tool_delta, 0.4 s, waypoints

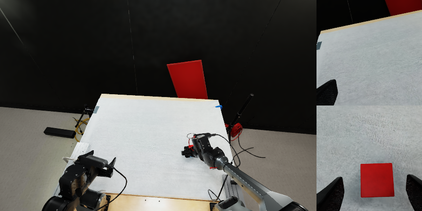R 206 796 377, -7 83 55, 99 -1 14, 70. L -221 673 277, 25 43 87, 96 2 -28, 100. Camera 880, 2 76 65, 100 -3 0

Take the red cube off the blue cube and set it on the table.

R495501521500499500501 L500500500
